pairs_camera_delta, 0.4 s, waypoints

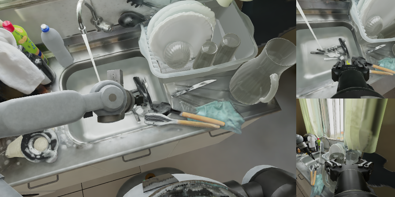R 523 -146 624, -69 -53 50, 70 -67 25, 102. L -38 11 840, 22 2 98, 97 -10 -22, 29. Camera 977, 0 -37 -93

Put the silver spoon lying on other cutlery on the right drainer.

L: position x=-38 y=+39 z=+69 rotation rx=-9.7 ry=-3.1 rz=-26.7 grip=+1
